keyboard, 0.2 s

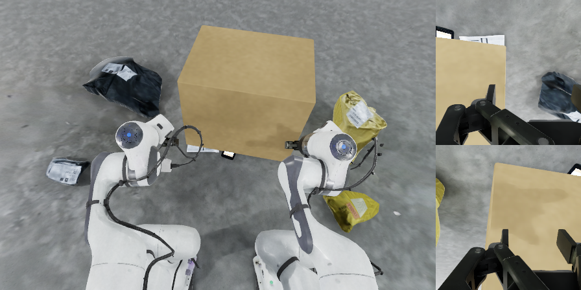R 313 819 506, 0 84 53, -100 -2 3, 59. L -214 822 519, 2 87 49, -100 0 5, 88. Camera 1220, 1 85 53, 100 -1 0

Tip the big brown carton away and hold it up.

R> a16 w23 i3 q1 x41
